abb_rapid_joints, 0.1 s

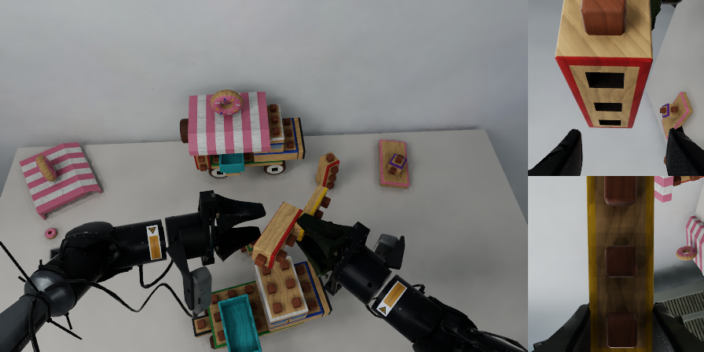R joints 42 63 -23 -2 -32 105, 256 -58 268, 72 69 -6, -21 13 -97, 31. L joints -15 84 -46 80 -61 23, 273 17 265, 22 -96 -17, -22 12 -97, 46. Camera 14 15 800, 54 -3 -84, -5 -100 0
T_ROB_R: MoveAbsJ [42.5,62.7,-23.0,-2.3,-32.5,105.2], vmax, fine, tool0;
T_ROB_R: g_MoveTo 30.8;
T_ROB_L: MoveAbsJ [-15.2,84.0,-45.9,80.0,-61.2,22.8], vmax, fine, tool0;
T_ROB_L: g_MoveTo 45.9;

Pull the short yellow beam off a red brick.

T_ROB_R: MoveAbsJ [42.7,62.8,-23.1,-2.3,-32.7,105.1], vmax, fine, tool0;
T_ROB_R: g_MoveTo 0.0;
T_ROB_L: MoveAbsJ [-16.0,84.2,-46.9,79.8,-60.8,23.0], vmax, fine, tool0;
T_ROB_L: g_MoveTo 45.8;
